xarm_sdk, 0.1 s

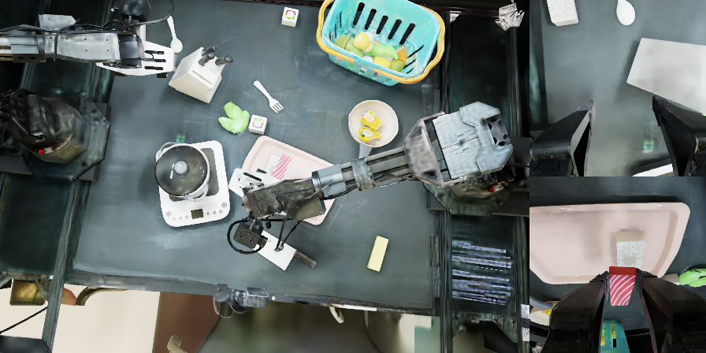R -74 -27 80, 32 -9 -94, 33 94 2, 24. L 148 264 122, 34 -1 -94, 1 -100 2, 59. Camera -247 -15 953, 21 1 -98, 9 -100 1
right.set_servo_cartesian([-73.8, -26.6, 79.6, 178.7, 19.2, 160.1])
right.set_gripper_position(287)
left.set_servo_cartesian([148.3, 263.5, 121.8, 178.9, -19.9, 0.8])
left.set_gripper_position(703)

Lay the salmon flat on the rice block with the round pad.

right.set_servo_cartesian([-67.8, -7.0, 69.5, 177.6, 18.4, 160.0])
right.set_gripper_position(0)
left.set_servo_cartesian([178.7, 287.7, 115.7, 180.1, -19.4, 2.7])
left.set_gripper_position(701)
